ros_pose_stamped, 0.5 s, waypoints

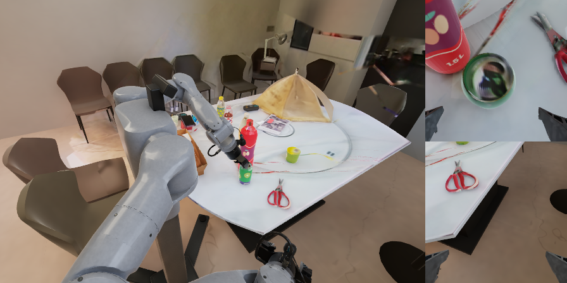R 248 -399 169, 74 32 -60, 37 -93 -3, 82. L 398 26 140, 49 -1 -87, 2 -100 2, 82. Camera -108 -557 795, 42 71 -57, 86 -51 0
right_pose: {position: {x: 0.2480, y: -0.3987, z: 0.1688}, orientation: {x: -0.878, y: -0.164, z: -0.438, w: 0.099}}
right_gripper: {position: 0.0819}
left_pose: {position: {x: 0.3979, y: 0.0265, z: 0.1403}, orientation: {x: 0.968, y: 0.015, z: 0.251, w: 0.009}}
left_gripper: {position: 0.0817}

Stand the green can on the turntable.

left_pose: {position: {x: 0.4431, y: 0.0320, z: 0.0777}, orientation: {x: 0.956, y: 0.099, z: 0.274, w: -0.029}}
left_gripper: {position: 0.0826}
